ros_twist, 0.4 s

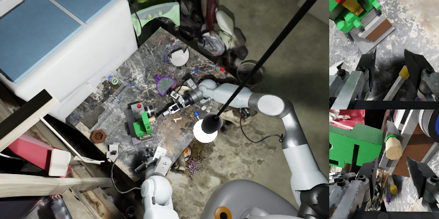R 671 -231 91, 46 89 -8, 23 -20 -95, 37. L 609 -63 120, 42 -40 -82, -91 -19 -37, 36. Camera 483 17 1099, 17 -28 -94, -85 -53 0

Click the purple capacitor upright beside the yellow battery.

right_twist: {linear: {x: 0.000, y: 0.000, z: 0.000}, angular: {x: 0.00, y: 0.00, z: 0.00}}
right_gripper: {position: 0.037}
left_twist: {linear: {x: -0.035, y: 0.030, z: -0.030}, angular: {x: 0.51, y: -0.05, z: -0.45}}
left_gripper: {position: 0.037}
